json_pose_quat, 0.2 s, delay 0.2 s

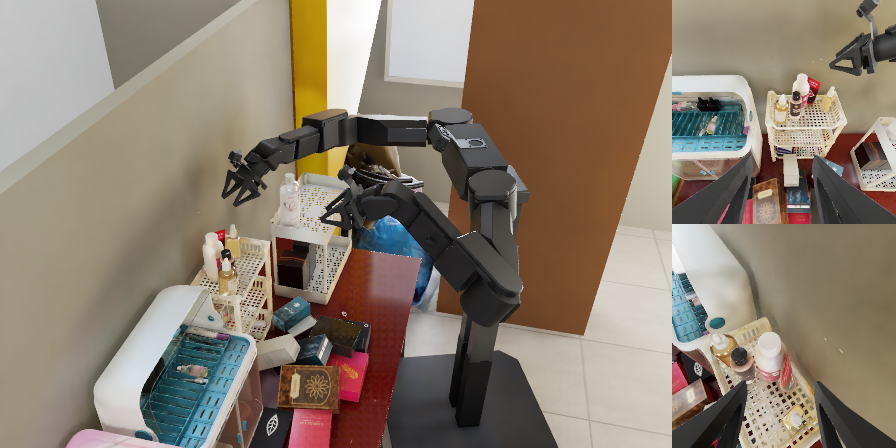R 680 14 542, 67 49 -55, 61 -79 4, 51. L 433 264 637, 85 -33 -42, -37 -93 -1, 46. Camera 552 1504 1459, -9 -82 -56, -99 11 0
{"right": {"position": [0.680, 0.014, 0.542], "rotation": [0.137, -0.830, -0.293, -0.455], "gripper": 0.051}, "left": {"position": [0.433, 0.264, 0.637], "rotation": [0.096, 0.826, -0.162, 0.531], "gripper": 0.046}}

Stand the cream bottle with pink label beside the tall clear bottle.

{"right": {"position": [0.700, 0.036, 0.517], "rotation": [0.148, -0.836, -0.292, -0.440], "gripper": 0.052}, "left": {"position": [0.438, 0.272, 0.636], "rotation": [0.095, 0.830, -0.150, 0.529], "gripper": 0.047}}
